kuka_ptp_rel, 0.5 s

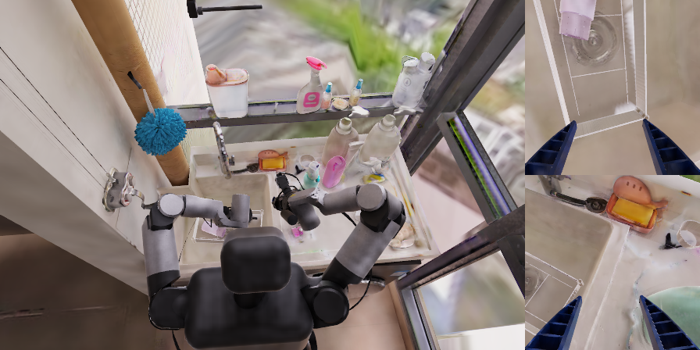R joints 54 -150 -53 -132 -42 43 3, 444 -154 138, 63 14 -76, 34 -94 10, 62. L joints -101 35 -101 -101 -107 -61 96, 394 24 18, 30 2 -95, 94 -20 29, 69. Camera -138 -32 1265, 52 -3 -85, -8 -100 -1

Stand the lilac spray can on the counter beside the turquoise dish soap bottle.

R: PTP_REL {A1 1.95, A2 8.49, A3 16.38, A4 6.57, A5 16.51, A6 -34.38, A7 -26.78}
R: GRIP(57.6)
L: PTP_REL {A1 6.88, A2 -11.91, A3 -6.28, A4 22.93, A5 5.22, A6 -14.73, A7 27.79}
L: GRIP(63.3)
